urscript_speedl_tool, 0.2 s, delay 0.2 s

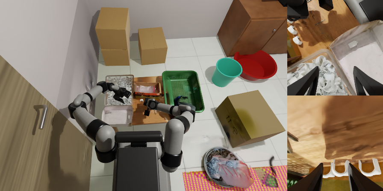R 73 1270 667, 16 87 47, -94 0 33, 37. L -139 1123 614, 44 87 -23, -48 1 -88, 52. Camera 1292, 0 86 50, 100 0 0

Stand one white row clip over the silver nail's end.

speedl(in_tool([0.001, -0.002, 0.002, 0.00, 0.00, 0.00]), a=5) # right
rq_move(148) # right
speedl(in_tool([-0.004, -0.010, -0.005, -0.02, -0.06, 0.07]), a=5) # left
rq_move(109) # left
